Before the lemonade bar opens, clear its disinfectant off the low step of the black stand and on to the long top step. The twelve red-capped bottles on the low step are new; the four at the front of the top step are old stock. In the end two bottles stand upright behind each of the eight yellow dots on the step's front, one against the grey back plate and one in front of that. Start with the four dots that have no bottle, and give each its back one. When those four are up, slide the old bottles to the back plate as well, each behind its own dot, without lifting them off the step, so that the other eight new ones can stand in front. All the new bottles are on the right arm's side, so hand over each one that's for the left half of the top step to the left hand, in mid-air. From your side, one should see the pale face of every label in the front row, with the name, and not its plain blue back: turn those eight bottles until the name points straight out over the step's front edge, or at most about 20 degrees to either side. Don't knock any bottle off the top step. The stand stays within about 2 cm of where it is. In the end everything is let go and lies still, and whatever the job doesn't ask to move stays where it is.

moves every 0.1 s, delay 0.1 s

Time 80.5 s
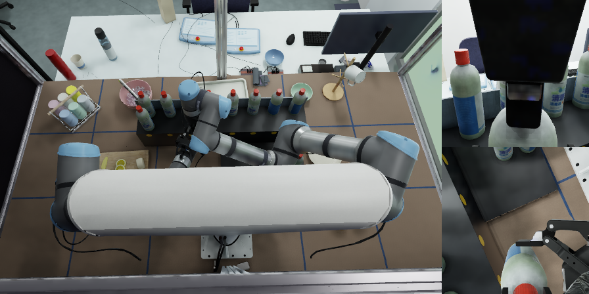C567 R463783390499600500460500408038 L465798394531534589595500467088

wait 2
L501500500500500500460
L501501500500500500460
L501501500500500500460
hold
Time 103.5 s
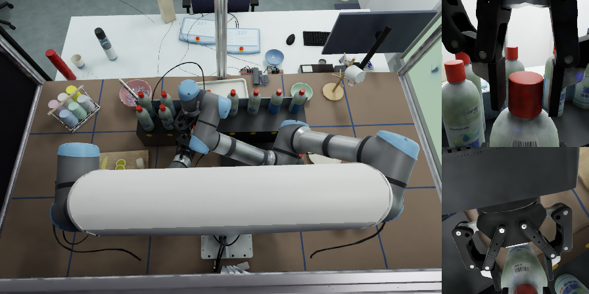C567 R463783390500600500413500550038 L465799395531534589595500468066

L500501500500500500460
L500501500500500500460
L500501500500500500460
R500499500500500500520
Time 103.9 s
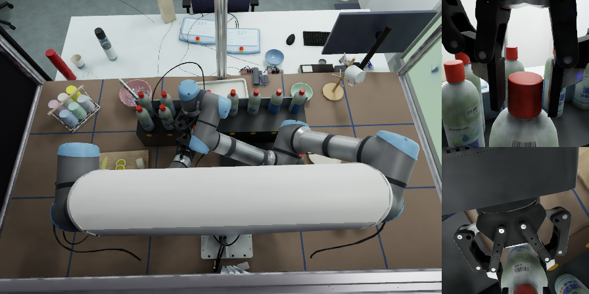C567 R464783390500600500413500550038 L465799395531534589595500468057

R500499500500500500520
R500498500500500500520
R500498500500500500520
R501490500500500500518
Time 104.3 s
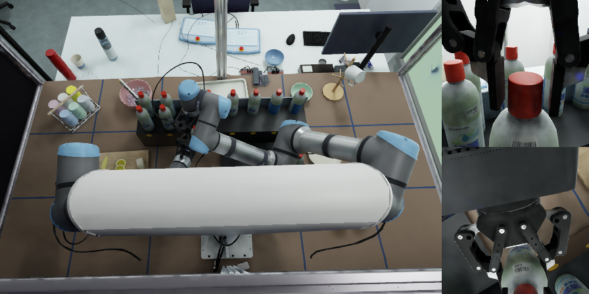C567 R464783390500600500413500550047 L465799395531534589595500468057

R501482500
R509473500
R516467501
R530473501
